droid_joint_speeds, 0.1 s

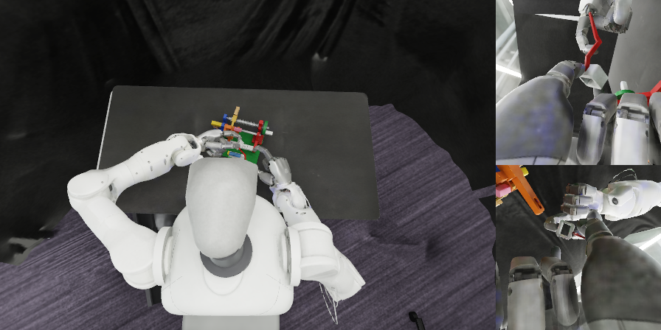R joints -13 -29 69 108 -114 -32 21, 355 -83 161, 50 84 -20, -81 37 -45, 44, tips -43 -72 199, -39 -125 198, -17 -77 100, 3 -78 93, 23 -84 83. L joints 73 -48 -6 98 -18 5 -6, 401 -30 185, -31 -95 -6, 69 -18 -70, 25, tips -44 78 197, -43 114 198, -20 75 101, 1 77 96, 18 80 85. Camera -9 -42 1240, 30 -2 -95, -2 -100 1

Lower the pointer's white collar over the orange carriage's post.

[0.00, 0.00, 0.00, 0.00, 0.00, 0.00, 0.00, 0.52, 0.000, 0.000, 0.000, 0.000, 0.000, 0.000, 0.000, 0.000, 0.000, 0.000, 0.000, 0.000, 0.000, 0.000, 0.000, 0.24, 0.03, -0.07, -0.11, -0.57, 0.07, -0.02, 1.00, 0.000, 0.000, 0.000, 0.000, 0.000, 0.000, 0.000, 0.000, 0.000, 0.000, 0.000, 0.000, 0.000, 0.000, 0.000]
